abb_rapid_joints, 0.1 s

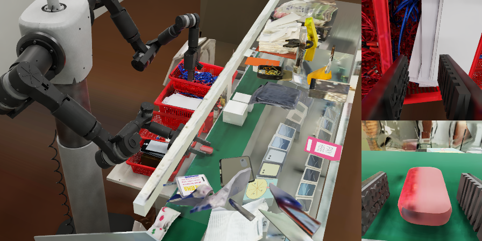R joints -49 95 5 -71 -37 88 98, 594 -93 152, 95 -21 -22, -21 -98 -1, 60. L joints -116 -84 116 -113 -32 127 -34, 481 331 229, -3 -17 -99, -17 -97 17, 24. Camera 697 -1509 1366, -11 79 -60, 99 14 0
T_ROB_R: MoveAbsJ [-49.1,94.9,4.8,-71.4,-36.9,88.2,97.6], vmax, fine, tool0;
T_ROB_R: g_MoveTo 60.1;
T_ROB_L: MoveAbsJ [-116.1,-84.3,116.2,-112.7,-32.4,127.2,-33.7], vmax, fine, tool0;
T_ROB_L: g_MoveTo 24.3;

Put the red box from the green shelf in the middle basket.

T_ROB_R: MoveAbsJ [-49.0,94.8,4.8,-71.4,-36.8,88.1,97.7], vmax, fine, tool0;
T_ROB_R: g_MoveTo 52.5;
T_ROB_L: g_MoveTo 23.1;
